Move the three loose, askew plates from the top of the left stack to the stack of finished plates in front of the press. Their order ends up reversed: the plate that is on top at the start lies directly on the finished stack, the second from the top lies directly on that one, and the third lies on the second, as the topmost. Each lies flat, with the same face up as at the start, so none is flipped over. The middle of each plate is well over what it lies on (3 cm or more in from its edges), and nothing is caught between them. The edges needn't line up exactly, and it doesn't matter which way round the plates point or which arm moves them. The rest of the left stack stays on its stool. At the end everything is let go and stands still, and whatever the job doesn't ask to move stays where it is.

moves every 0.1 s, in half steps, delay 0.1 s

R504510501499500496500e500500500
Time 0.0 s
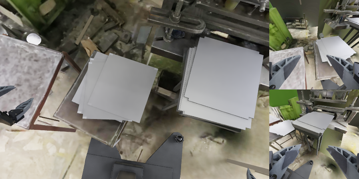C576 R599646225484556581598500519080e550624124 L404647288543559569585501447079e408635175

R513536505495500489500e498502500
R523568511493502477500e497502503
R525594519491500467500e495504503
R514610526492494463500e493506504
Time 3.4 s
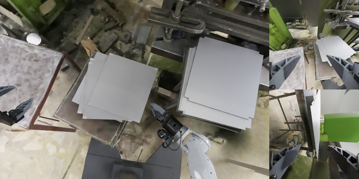C576 R521701286431520569487402516080e558638179 L404647288543559569585501447079e408635175

R501500506503494495500e505496515
R505502503
hold
R504500501
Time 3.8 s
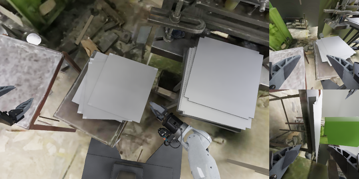C576 R520701287429520567485402514080e559637182 L404647288543559569585501447079e408635175

R502498502
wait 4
R493500508500500500483
R485500514500500500483
R477498517500500500474
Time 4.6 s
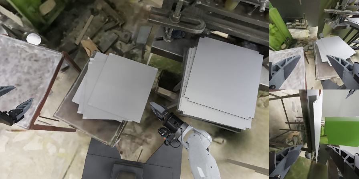C576 R520701288429521568485402514064e558637183 L404647288543559569585501447079e408635175

R477498515498500500482
R479500515498500500474
R479498517500500502482
R479498517500500502488
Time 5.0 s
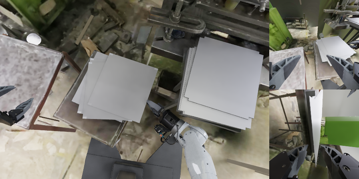C576 R516701291430521568485402515031e556637186 L404647288543559569585501447079e408635175

R477500517500498500495
R477500517
R480498519
R486500509
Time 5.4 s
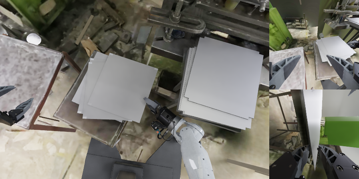C576 R513701295429521567485402514027e554637189 L404647288543559569585501447079e408635175

R493500504500500500483
R496498499500500500483
R496494499500500502482
R496488501500500502490
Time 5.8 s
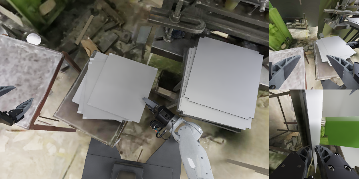C576 R512701295429521567484402514007e554637189 L404647288543559569585501447079e408635175

R498484502500500500494
R500484500500500500495
R500480500505500505495
R500476500508500510496
